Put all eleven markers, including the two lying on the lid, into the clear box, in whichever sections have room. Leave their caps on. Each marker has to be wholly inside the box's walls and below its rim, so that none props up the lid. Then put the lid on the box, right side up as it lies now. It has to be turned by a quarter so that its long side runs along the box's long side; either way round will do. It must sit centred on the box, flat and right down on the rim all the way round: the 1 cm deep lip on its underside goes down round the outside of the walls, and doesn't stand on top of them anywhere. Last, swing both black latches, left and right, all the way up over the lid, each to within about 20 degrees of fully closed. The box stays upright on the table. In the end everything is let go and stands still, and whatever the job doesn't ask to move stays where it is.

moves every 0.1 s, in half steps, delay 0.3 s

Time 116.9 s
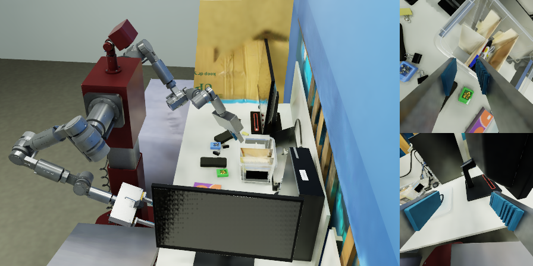C534 R464790532593536490478532408074e336737558 L546793663543590509556481419029e484755704

hold
hold
hold
hold
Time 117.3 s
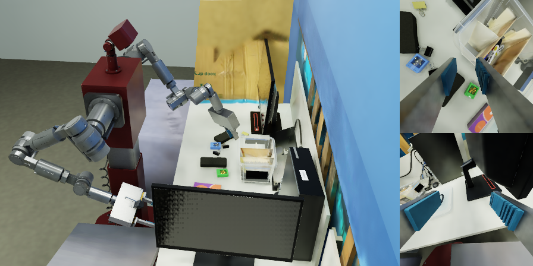C534 R464790532593536490478532408074e336737558 L543793666540591510559482421029e483757706

L478536518499492510500e489516507
L426612560496470533500e461552526
L381660591495454549500e438576541
L394628576498462540500e443562534
L449556534500484516500e471528515
L489510507
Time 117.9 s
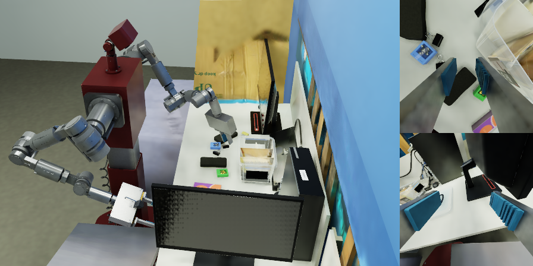C534 R464790532593536490478532408074e336737558 L529812677519597513576494435029e478763708

hold
hold
hold
L502510500500500502517
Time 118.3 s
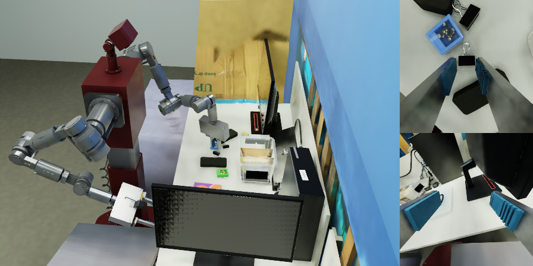C534 R464790532593536490478532408074e336737558 L523819681511598514581500441029e473769712

L502518500498500502517
L500524500500500500505
L500528500
L500528500e504500516
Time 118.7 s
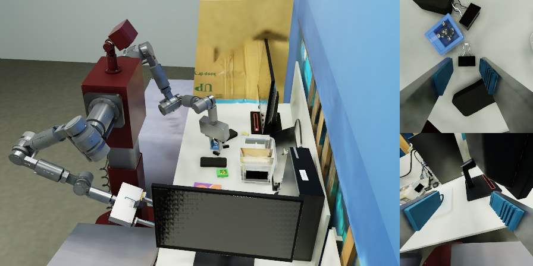C534 R464790532593536490478532408074e336737558 L523821681510599514581500441046e473769712

L500528500e504500518
L500522502
L500510500498500500483
L500502500498500500483
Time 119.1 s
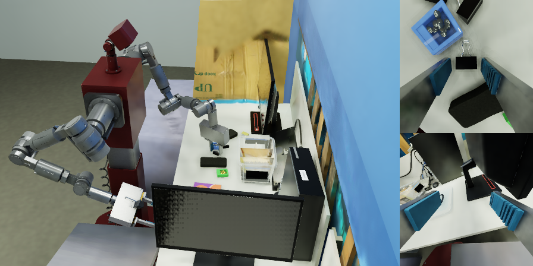C534 R464790532593536490478532408074e336737558 L523827681510599514581500441046e472770714

L500500500500500500493
hold
hold
hold
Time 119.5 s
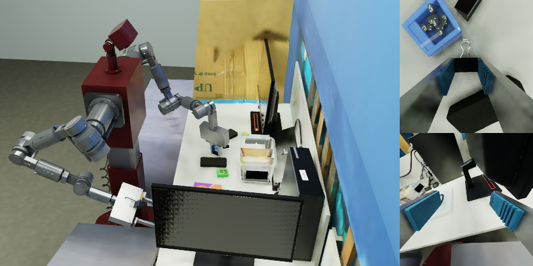C534 R464790532593536490478532408074e336737558 L523828681510599513581500441033e473770715

L504494496500516500506
L509490493500532500500
L511494493500532500500
L509498493500528500500
L507500493500530500500
L508500495500530498500
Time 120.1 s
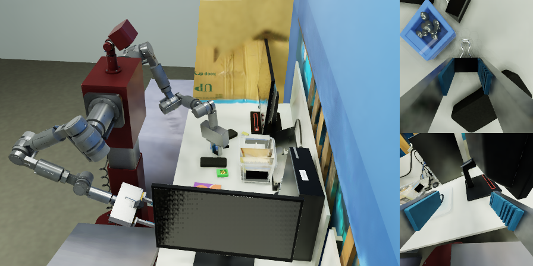C534 R464790532593536490478532408074e336737558 L524827680512599511569500428033e474769717

L508500495500528498500
L507500493500528500500
L507504493500526500500
L508508495500522500500
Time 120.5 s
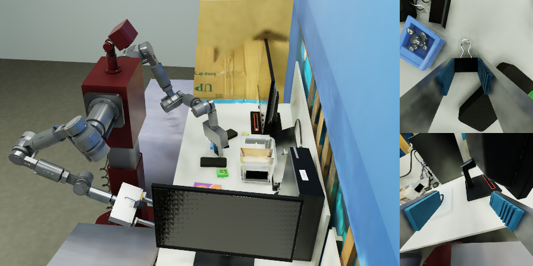C534 R464790532593536490478532408074e336737558 L526827679515599509552500414033e475768720

L504506498500512500514
L502502500500504500509
hold
hold
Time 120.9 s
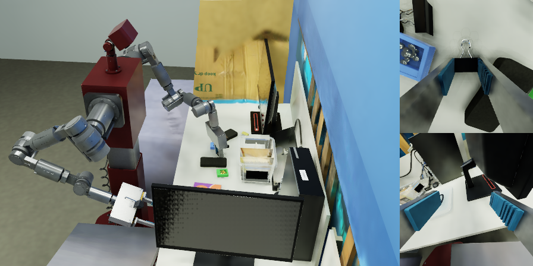C534 R464790532593536490478532408074e336737558 L527828678516599506538500407041e476767722

hold
hold
hold
L500488500
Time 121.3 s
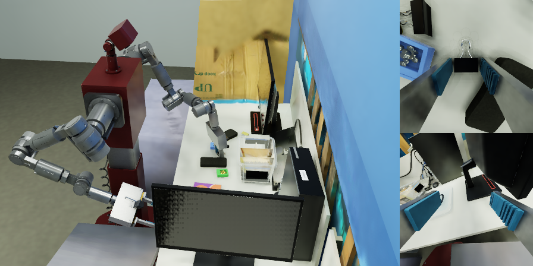C534 R464790532593536490478532408074e336737558 L527828678516599506538500407043e477767722

L500476500
L500470500
L500472500
L500472500e501498490
L500484500e497502490
L500496498
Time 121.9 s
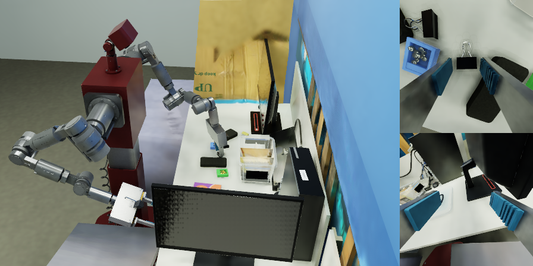C534 R464790532593536490478532408074e336737558 L527823678516599506537500407043e478766721

hold
hold
hold
L500500502e500500500
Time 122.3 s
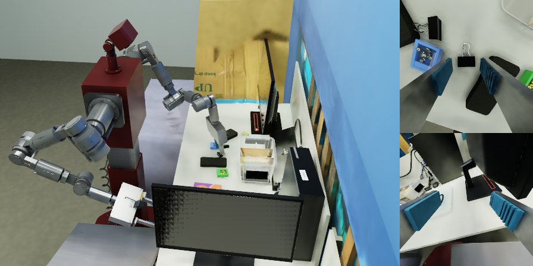C534 R464790532593536490478532408074e336737558 L527821678516599506537500407043e478766721

L500502504500508502500e500500504
L500504504500516504500e501498508
L503504506498522504500e503498512
L505504510498528504500e502498518
L505506511499534506500e504496520
L505506511497538506500e504496522
L507504513494540505500e503496526
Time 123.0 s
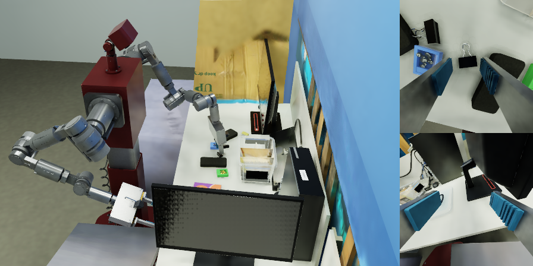C534 R464790532593536490478532408074e336737558 L528822679513599503517500402043e478765723

L507504513494542505500e503496526
L507502513494544503500e505494526
L509498513494544501500e503494526
L509498513494542501500e503492526
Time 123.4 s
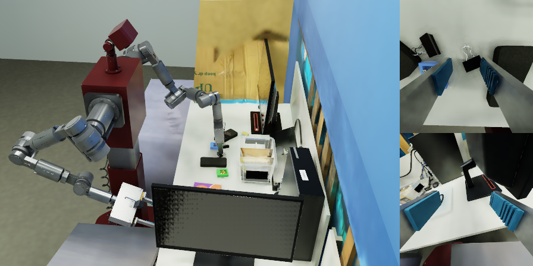C534 R464790532593536490478532408074e336737558 L529823681509600497489498401043e479764728

L511496511492540499500e503492524
L511494511492536497500e503494524
L509496509494532497500e502494520
L509496507494530497500e502494516
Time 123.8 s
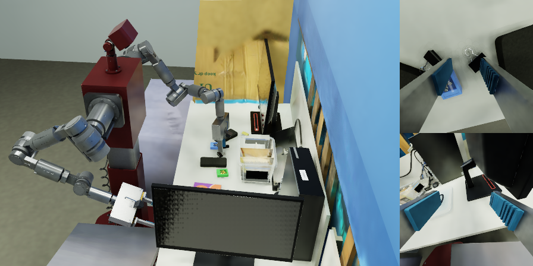C534 R464790532593536490478532408074e336737558 L531823684506599489458493410043e480763733

L509494505494524497500e502494514
L507496505496516498500e501496510
L504498504498510498500e501498506
Le500498502
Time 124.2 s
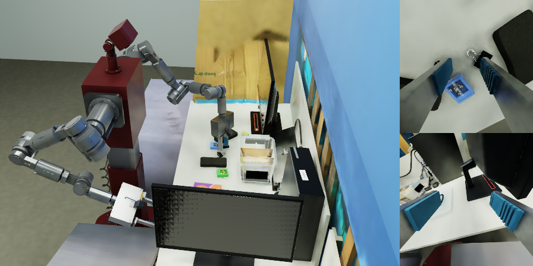C534 R464790532593536490478532408074e336737558 L532821685506598483438490422043e480762736

hold
hold
hold
hold
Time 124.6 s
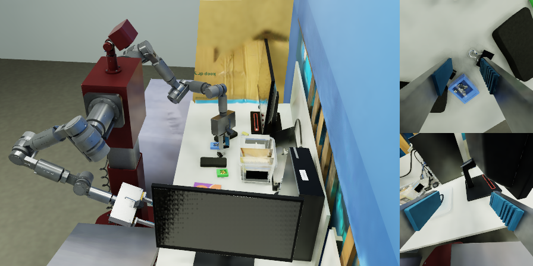C534 R464790532593536490478532408074e336737558 L533821686506598482435490425043e480762737

L500500502500504500500e500498500
L502500504500514498500e501498506
L505502508497526494500e500496516
L509502511497536490500e499494524
L512500515497542488500e499494526
L510500517497544488500e497492526
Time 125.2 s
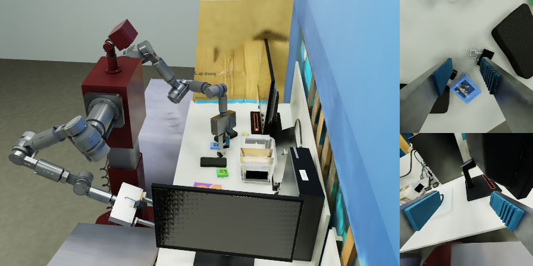C534 R464790532593536490478532408074e336737558 L534821686506598480427490432043e480761739

L510500517497542488500e497492526
L512498515497536488500e497492525
L509498511497528490500e498494518
L505498508499518494500e499496512
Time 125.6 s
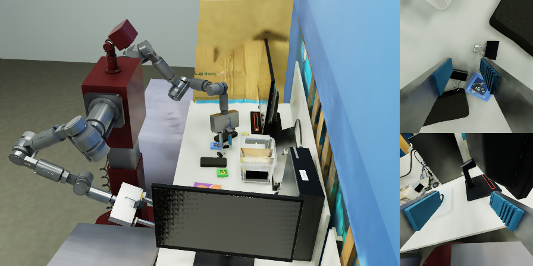C534 R464790532593536490478532408074e336737558 L536821689507597476409496459043e480760744

L500500504500508498500e498498504
hold
hold
hold
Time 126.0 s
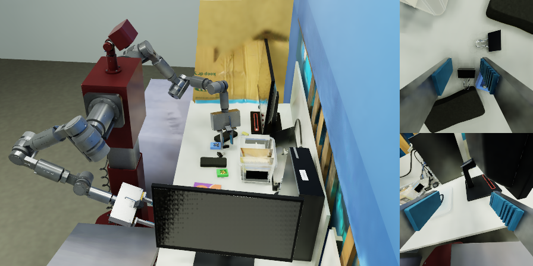C534 R464790532593536490478532408074e336737558 L537821691508596474404500472043e479759747

hold
L502512500
L504524500
L504528498
L504528498
L502520500
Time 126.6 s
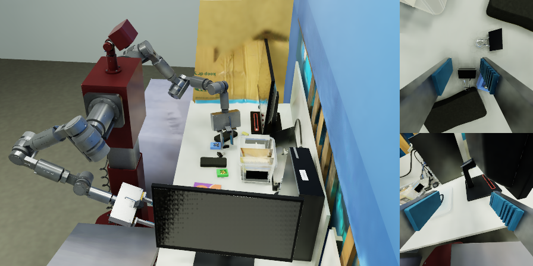C534 R464790532593536490478532408074e336737558 L537823691508596474404500473043e479759747

L497510510
L494506519
L495504513500500500486
L498500504500500500486
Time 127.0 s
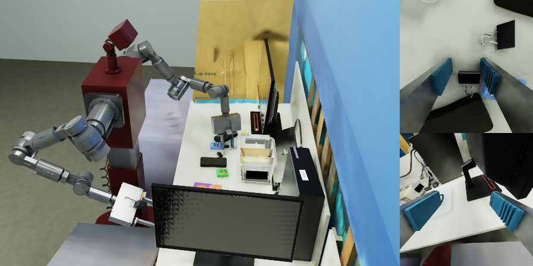C534 R464790532593536490478532408074e336737558 L537828692508596473404500473043e478760746

L500500500500500500495
hold
hold
hold
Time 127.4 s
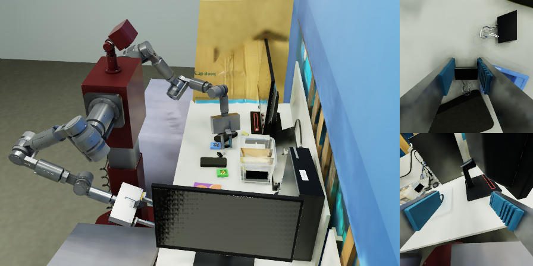C534 R464790532593536490478532408074e336737558 L537828693508596473404500473033e478760747

L505490493500496500506
L511482489500492500500
L511482487500492500500
L509488489500482500500
L507492491500470500500
L505494491500466500500
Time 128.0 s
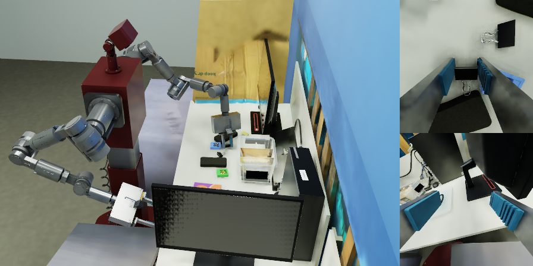C534 R464790532593536490478532408074e336737558 L539825691509596474406500466033e478761746

L507496491500466500500
L507496491500466500500
L507494491500466500500
L505498491500466500500
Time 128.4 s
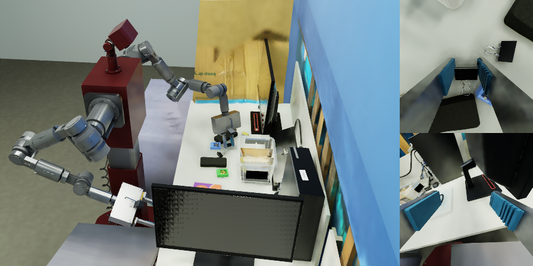C534 R464790532593536490478532408074e336737558 L540824690515596477416500446033e477763743

L504500496500468500500
L502500498500468500500
L502500498500468500500
L502500496500468500500
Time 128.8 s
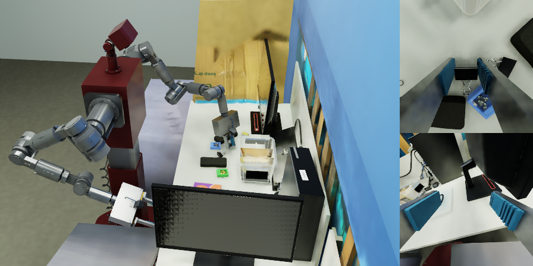C534 R464790532593536490478532408074e336737558 L541823689520596481432500426033e476765739

L502500496500468500500
L502502496500468500500
L502502498500466500500
L502500498500468500500
